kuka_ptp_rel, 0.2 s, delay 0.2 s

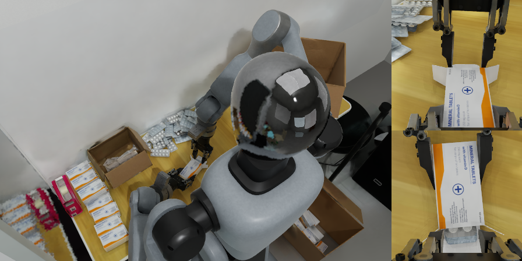R joints -141 -69 63 108 61 -23 -18, 345 -87 35, -4 19 -98, 97 25 1, 39. L joints 83 -63 -12 -110 4 20 46, 325 -28 28, 28 -80 -53, -94 -33 0, 52. Camera -220 318 1216, 48 -33 -81, -57 -82 0

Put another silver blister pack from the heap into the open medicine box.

R: PTP_REL {A1 0.02, A2 0.00, A3 0.02, A4 -0.13, A5 -0.05, A6 0.01, A7 0.09}
R: GRIP(51.0)
L: GRIP(47.9)
